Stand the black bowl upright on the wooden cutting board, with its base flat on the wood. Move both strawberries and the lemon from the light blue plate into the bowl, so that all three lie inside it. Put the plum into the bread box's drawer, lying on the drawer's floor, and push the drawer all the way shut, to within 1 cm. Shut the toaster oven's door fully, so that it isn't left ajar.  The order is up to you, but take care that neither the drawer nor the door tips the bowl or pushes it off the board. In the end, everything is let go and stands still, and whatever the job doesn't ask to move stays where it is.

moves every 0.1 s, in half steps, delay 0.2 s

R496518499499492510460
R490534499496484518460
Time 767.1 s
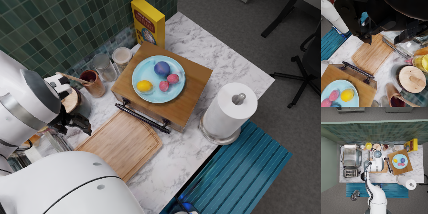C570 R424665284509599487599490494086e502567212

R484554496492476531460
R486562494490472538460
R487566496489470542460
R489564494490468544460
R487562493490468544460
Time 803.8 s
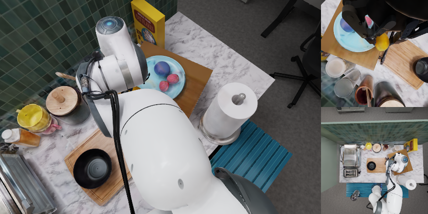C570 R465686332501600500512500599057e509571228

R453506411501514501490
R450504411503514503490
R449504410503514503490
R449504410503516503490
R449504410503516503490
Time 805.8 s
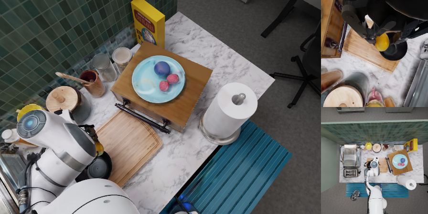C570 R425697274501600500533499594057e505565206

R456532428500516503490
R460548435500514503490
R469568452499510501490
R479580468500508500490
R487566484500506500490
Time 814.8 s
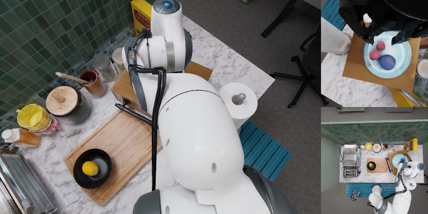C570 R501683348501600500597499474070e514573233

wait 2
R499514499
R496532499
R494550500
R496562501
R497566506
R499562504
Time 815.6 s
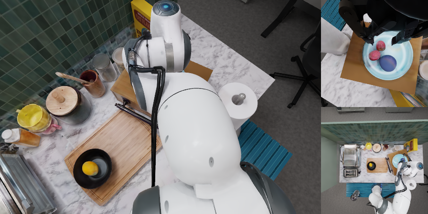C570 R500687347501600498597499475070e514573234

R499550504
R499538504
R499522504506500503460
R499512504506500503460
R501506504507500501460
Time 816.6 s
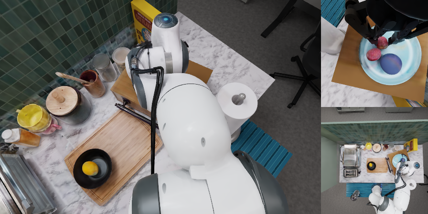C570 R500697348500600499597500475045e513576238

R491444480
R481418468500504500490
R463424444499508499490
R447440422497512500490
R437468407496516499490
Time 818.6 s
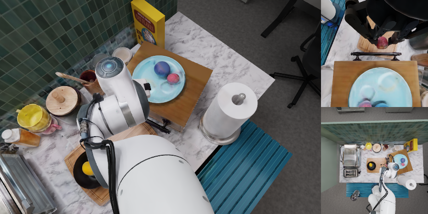C570 R464693307500600499588500453045e511565211

R443500421503518500490
R443500421503518500490
R442502422503520500490
R442502422503520500490
R442502422503518500490
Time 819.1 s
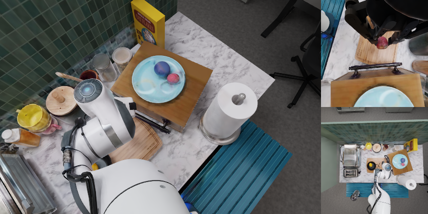C570 R453695293500600499584500446045e511564205

R442502422503518500490
R442502422503518500490
R443502424503518500490
R442506425503520500490
R443510427501520501490
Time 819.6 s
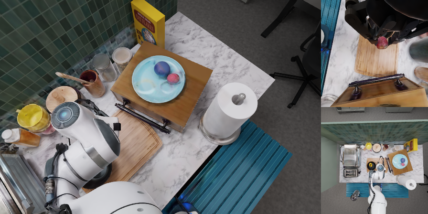C570 R441698279500600499579500439045e510564201

R449526432501520501490
R453540439500518500490
R464560453500514500490
R470574468500510500490
R480564480500506500490
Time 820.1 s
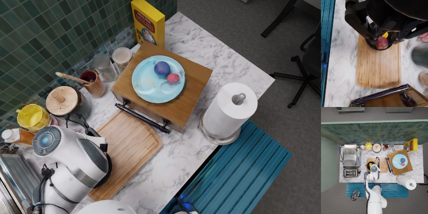C570 R431702267500600500574500432045e509564200

R487562493
R492554500
R493550501
R494544503
R494532503
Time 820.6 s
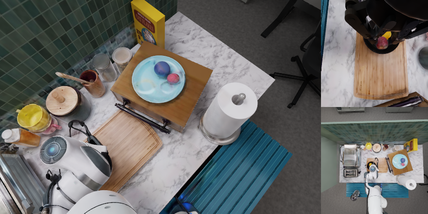C570 R429713263498600499572501431045e504565206

R496526504
R496522504
R497520506
R497522506
R499524507
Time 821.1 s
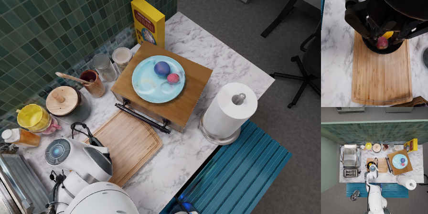C570 R428719263498600499572500431045e501567210

R500524506
R500518506
R500512506
R499506507
R499504507
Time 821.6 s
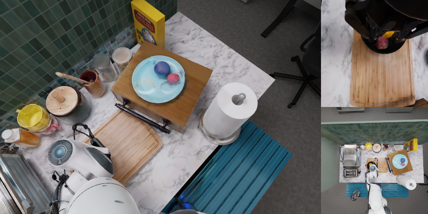C570 R428722263499600499572500431045e500567213

R496502504
R496502501
R494500500
R494500500
R496500501
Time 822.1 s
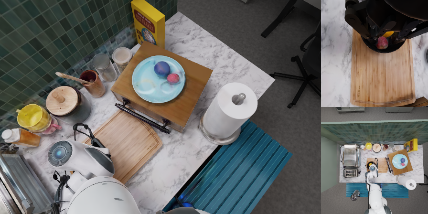C570 R429723263500600500572501430045e500568213

hold
hold
hold
hold
hold
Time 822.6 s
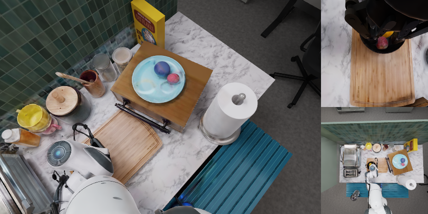C570 R428723263499600500571501430045e499568213

hold
R501498499499500499514
R501498499499500499513
R501496499499500499513
R503496500499500499507
R504472499
R504448499
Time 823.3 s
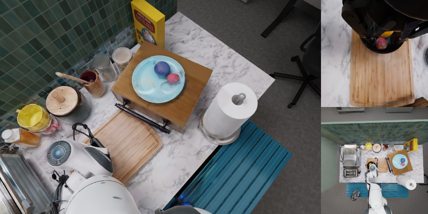C570 R428723264499600500571501430058e499568213

R510406501
R517370503
R541358527500484500500
R565362548500470500500
R587380566499462501500
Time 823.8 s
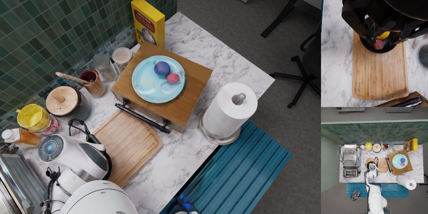C570 R428713266500600500571500430058e503566209

R596396576496460501500
R598406577496460501500
R592410577494458500500
R581418566494460500500
R571426559496462501500
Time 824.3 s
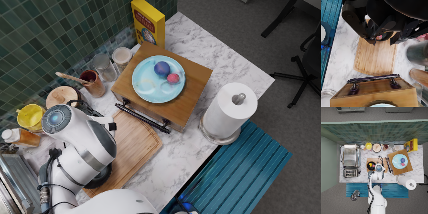C570 R442692282501600502585501447058e512564199

R565440553496464501516
R564452552497464500516
R564466552496458499513
R565476553496450499500
R567488558496446499500
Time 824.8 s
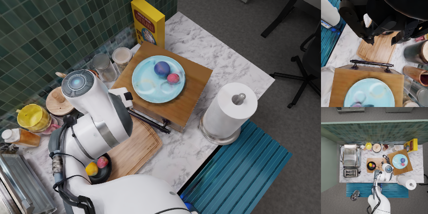C570 R455681296499600502594501466072e516563199

R565498562497444497500
R565504565497442497500
R564506566497442497500
R563506570496442499500
R561506572496442499500
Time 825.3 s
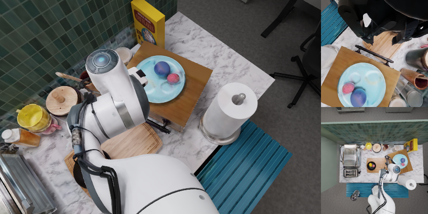C570 R467679307500600502600500497073e516564203

R563506573496442499500
R561506572497442500500
R560504570497442500500
R558504572497442500500
R557502570496442501500
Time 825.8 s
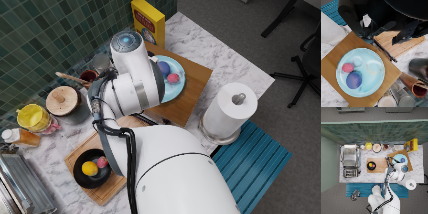C570 R479681320501600501595499531073e514565212

R555502572496442501500
R554504570494442503500
R551504570496444504500
R548504571494444506500
R548502571494444506500
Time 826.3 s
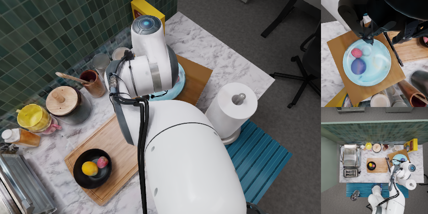C570 R492682334503600502578497562073e513568221

R548502571494442506500
R546502571494444506500
R530500552496458507500
R523500548496464507500
R519498541496468507500
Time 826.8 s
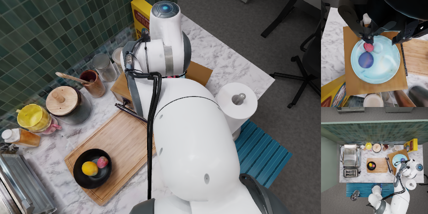C570 R504683346503600501554497584073e512572231

R516498538496470507500
R514496534497472508500
R506496525497480508500
R503496520497482508500
R500496517497484508500
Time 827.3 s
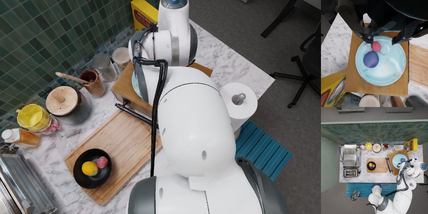C570 R509684353504600501538498592073e512575237

R499494516497484508500
R499496516497484508500
R500496517497484508500
R500496517497486508500
R496496513499490510500
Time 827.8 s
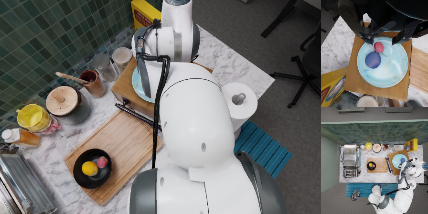C570 R512684356504600501530498595073e512577240

R492494509499492510500
R487494504499494510500
R486492503499496510500
R484492501499496510500
R486494500499496510500
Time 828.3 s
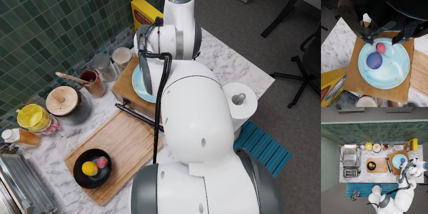C570 R514684357504600501527498596073e513577241

R489494500499496507500
R494496500
hold
hold
hold
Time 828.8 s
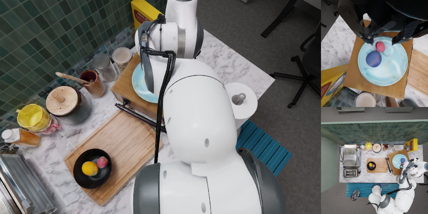C570 R512683358501600500525500597073e513578241

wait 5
R500516500
R497534500
R496552499
R496564501
R496566504
R497562506
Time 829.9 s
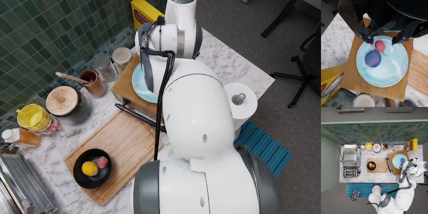C570 R511687357500600498525501597073e513579243

R499548504
R499536504
R497522503504500501460
R497512503504500501460
R497506503506500503460
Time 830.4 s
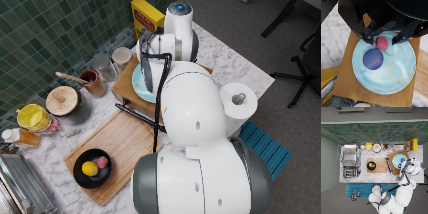C570 R511697357501600497525502597072e512581246

R499504504507500501460
R499504504507500501460
R500504503506500500460
R499486499504500501460
R499468496503500500460
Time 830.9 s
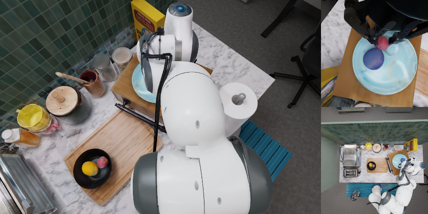C570 R511697358500600498525502597048e512581246

R499426493
R497386492
R484380468500502500490
R470392445497506500490
R457434424496510499490
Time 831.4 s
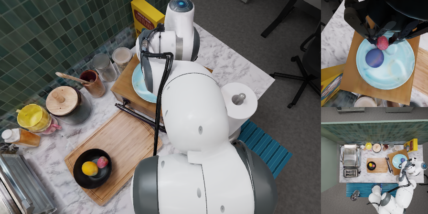C570 R510690359500600501525499597048e513579243

R449472407496512496490
R447498397494514494490
R449508396496514493490
R451508401499516493490
R456506405501516493490
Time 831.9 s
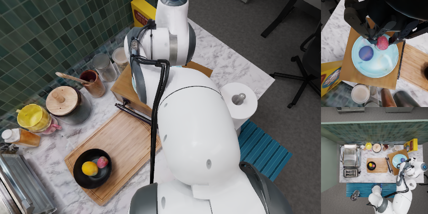C570 R501681348497600500529501596048e513573234

R457504407503516494490
R457504407503516494490
R456504408503514494490
R456504408504514493490
R456504411504514493490
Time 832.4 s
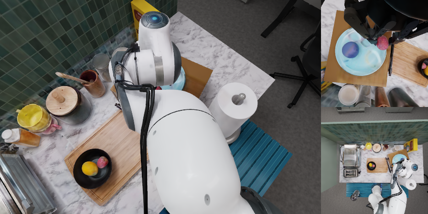C570 R489684333497600498536503593048e513569224

R456504411504516493490
R457502413504516493490
R457502413506516494490
R457504415504514496490
R457504415504514496490
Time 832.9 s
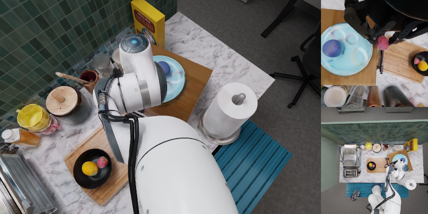C570 R478687318498600498542503591048e513566214

R457504415504514496490
R456504417504516496490
R454504418504516496490
R453504417504516496490
R452506418504516496490
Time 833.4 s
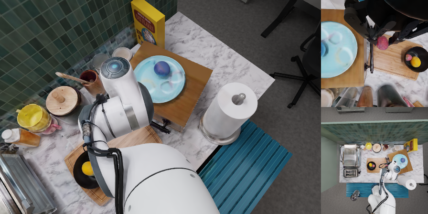C570 R467690303498600498548503587048e514564206

R452506418504516496490
R450506420506516497490
R450506420504514499490
R450504420504516499490
R450504420503516500490
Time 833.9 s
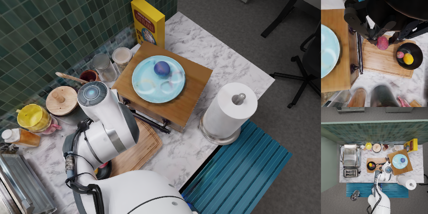C570 R457693288500600498554502584048e514564200

R447504420503516500490
R446506418503516500490
R446506418503516500490
R444506420503516500490
R444506420503516500490
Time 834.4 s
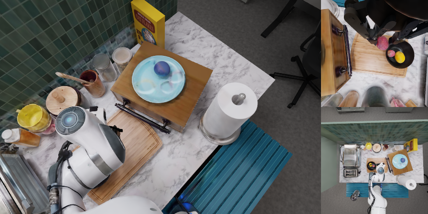C570 R446696274501600499560501580048e515563196

R444506420501516501490
R447516422501518501490
R450524425503518500490
R459544437503516500490
R464560448501512501490
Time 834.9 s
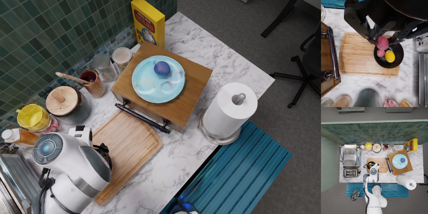C570 R435699259500600499566501576048e513564194

R474552466500510500490
R483556480499508499490
R487554490499506499490
R489552494
R493548496
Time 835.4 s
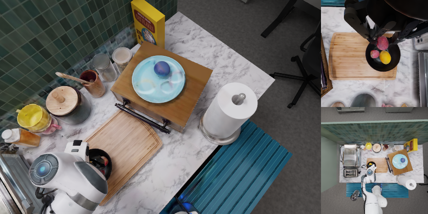C570 R431707251499600500569501572048e510564196

R494534497
R496528499
R496522501
R497522503
R499522501
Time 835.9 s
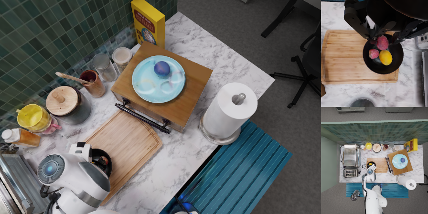C570 R430715250499600498570502572048e506565201

R499524501
R499524501
R499520501
R500514503
R500508503
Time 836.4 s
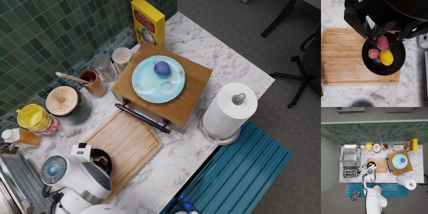C570 R430718250499600498569502572048e504565203

R499504504
R499502504
R499502504
hold
hold
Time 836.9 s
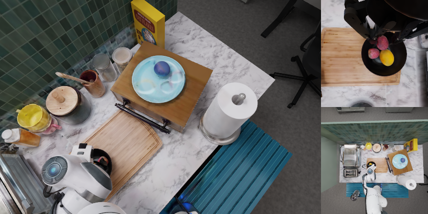C570 R430719250500600499570501572048e503565204

hold
hold
hold
hold
hold
